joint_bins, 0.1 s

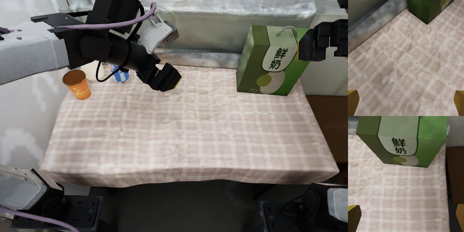R joints -2 66 79 -67 -3 -1, 280 -308 277, 59 4 -80, 3 -100 -3, 93. L joints -35 82 66 -28 12 11, 313 49 204, 47 -57 -68, -78 -62 -1, 93. Camera -90 6 560, 57 3 -82, 3 -100 -1

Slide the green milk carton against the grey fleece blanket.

128 128 128 128 128 128 255 128 125 127 124 126 126 255
